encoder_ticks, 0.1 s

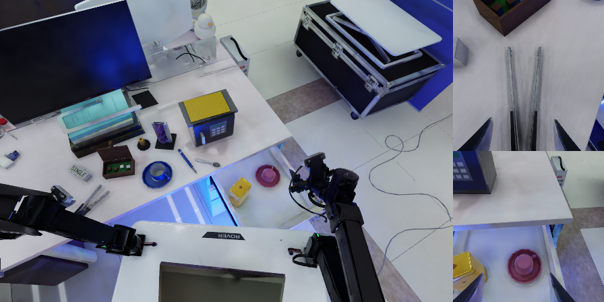R joints -7 40 20 -12 -29 -16, 261 -247 141, 78 39 -50, 44 -90 -1, 55. L joints 89 106 60 -69 36 128, 102 518 48, 59 -36 -73, -52 -86 1, 53. Camera -105 -2 873, 50 1 -87, 6 -100 2
1964,2508,2274,1912,1716,1865,55,3061,3251,2735,1265,2457,3507,53

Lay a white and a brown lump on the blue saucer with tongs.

1964,2508,2274,1912,1716,1865,55,3046,3246,2716,1291,2465,3487,54
